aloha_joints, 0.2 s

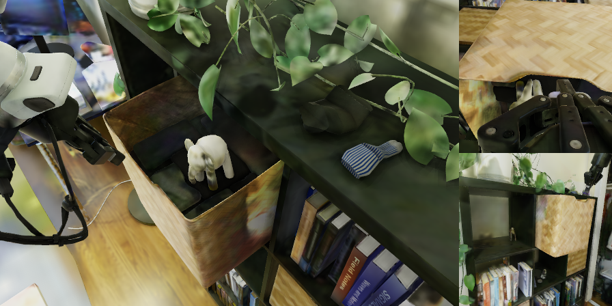R joints 75 -53 -29 -133 -49 94 55, 400 106 473, 44 -12 -89, 6 99 -11, 1. Camera 300 -300 906, 43 50 -75, 75 -66 0
[1.302, -0.927, -0.505, -2.322, -0.854, 1.639, 0.955, 0.01]

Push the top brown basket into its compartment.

[1.259, -1.093, -0.551, -2.542, -0.943, 1.803, 1.026, 0.00]
